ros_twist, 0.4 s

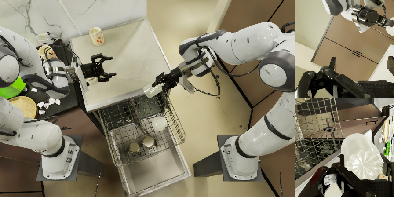R 319 -35 109, -26 80 -55, -3 56 83, 62. L 378 184 229, 22 -98 1, -46 -11 -88, 88. Camera -191 17 1051, 42 0 -91, 0 -100 0

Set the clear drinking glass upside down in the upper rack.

right_twist: {linear: {x: -0.174, y: -0.077, z: -0.166}, angular: {x: -1.00, y: -0.45, z: 0.24}}
right_gripper: {position: 0.022}
left_twist: {linear: {x: 0.002, y: 0.002, z: 0.004}, angular: {x: -0.02, y: -0.01, z: 0.01}}
left_gripper: {position: 0.088}
